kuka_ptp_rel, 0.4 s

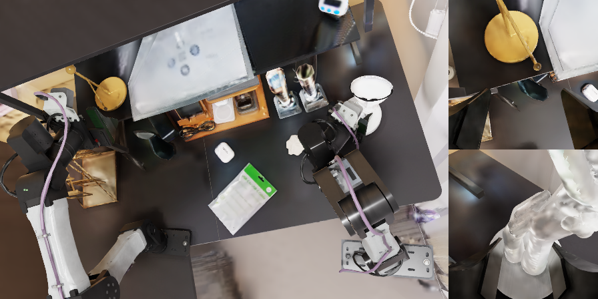R joints 32 109 30 56 65 20, 371 -252 59, 82 -55 -16, -56 -83 1, 52. L joints 17 58 75 -51 13 10, 276 357 316, 83 1 -55, 0 -100 -2, 87. Camera 20 -239 1083, 22 32 -92, 7 -95 -31

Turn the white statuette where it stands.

R: PTP_REL {A1 0.06, A2 0.43, A3 -0.21, A4 1.39, A5 0.24, A6 -0.61}
R: GRIP(32.5)
